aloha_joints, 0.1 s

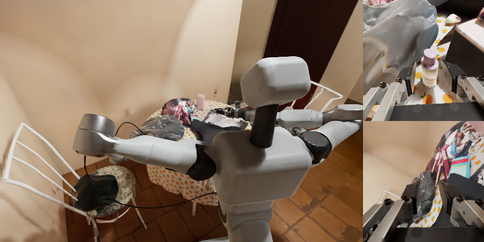R joints -149 -23 99 121 137 9 -2, 524 -21 170, 63 75 -20, 34 -49 -80, 31. L joints 57 26 21 -109 -81 -28 36, 380 340 50, 55 -65 -53, -77 -64 0, 39. Camera -443 329 821, 80 -11 -59, -13 -99 -1
[0.999, 0.454, 0.363, -1.907, -1.412, -0.483, 0.635, 0.39, -2.599, -0.403, 1.723, 2.107, 2.393, 0.155, -0.036, 0.31]

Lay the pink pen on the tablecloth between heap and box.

[0.955, 0.544, 0.373, -1.936, -1.488, -0.477, 0.696, 0.40, -2.599, -0.403, 1.723, 2.107, 2.393, 0.155, -0.036, 0.30]
